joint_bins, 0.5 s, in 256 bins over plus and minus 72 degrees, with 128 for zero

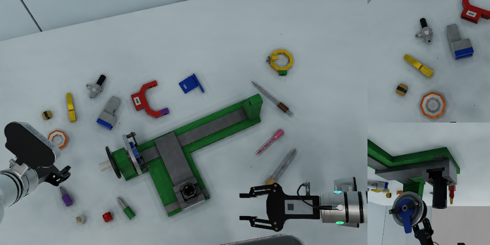R joints -17 93 -118 -76 -52 -66 -133, 160 -91 167, 29 91 -29, -96 29 -4, 35. L joints -18 -75 123 93 120 49 202, 361 267 103, 33 -21 -92, -78 -61 -15, 51. Camera 112 49 1063, 26 -7 -96, -26 -97 0

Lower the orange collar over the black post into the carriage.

128 128 128 128 128 128 128 146 116 121 124 107 123 138 111 215
